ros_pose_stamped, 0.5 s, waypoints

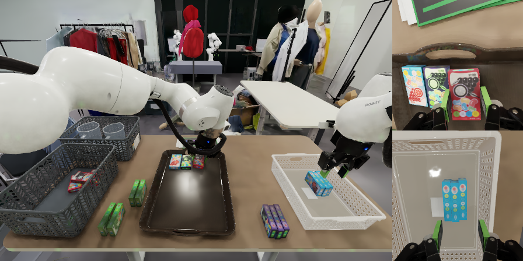R 431 -472 97, 8 0 -100, 2 -100 0, 58. L 581 -10 35, 18 21 -96, 0 -98 -22, 45. Camera -17 0 532, 86 0 -51, 1 -100 0
right_pose: {position: {x: 0.4305, y: -0.4718, z: 0.0968}, orientation: {x: -0.999, y: -0.009, z: -0.040, w: 0.002}}
right_gripper: {position: 0.0582}
left_pose: {position: {x: 0.5813, y: -0.0100, z: 0.0346}, orientation: {x: -0.990, y: 0.008, z: -0.088, w: 0.108}}
left_gripper: {position: 0.0445}

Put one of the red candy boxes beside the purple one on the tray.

right_pose: {position: {x: 0.4306, y: -0.4715, z: 0.0969}, orientation: {x: -0.999, y: -0.009, z: -0.040, w: 0.002}}
right_gripper: {position: 0.0578}
left_pose: {position: {x: 0.5865, y: -0.0086, z: 0.0262}, orientation: {x: -0.990, y: 0.008, z: -0.089, w: 0.108}}
left_gripper: {position: 0.0510}
